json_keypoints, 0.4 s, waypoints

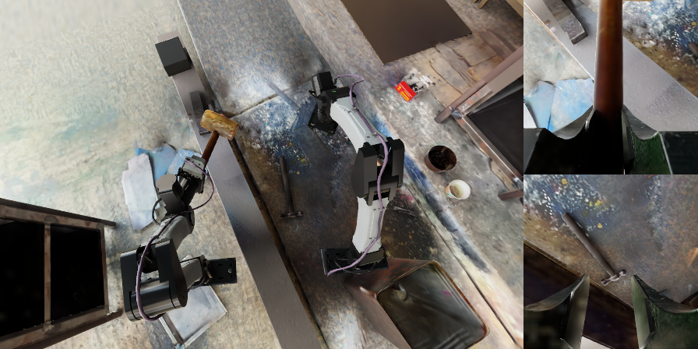R 461 -204 440, 27 -21 -94, -49 -87 5, 44. L 343 250 439, 86 -28 -42, -38 -91 -17, 24. Camera 40 44 1271, 31 -1 -95, -9 -100 -1
{"right": {"points": [428.4, -178.8, 552.9, 476.6, -176.5, 438.5, 445.1, -231.9, 441.9]}, "left": {"points": [239.4, 284.3, 489.8, 334.5, 230.3, 435.6, 351.3, 270.1, 443.2]}}

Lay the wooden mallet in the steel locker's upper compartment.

{"right": {"points": [445.5, -218.3, 504.0, 491.6, -205.8, 389.4, 468.8, -265.1, 391.4]}, "left": {"points": [206.1, 311.1, 500.7, 311.6, 296.2, 444.6, 314.2, 315.9, 447.8]}}
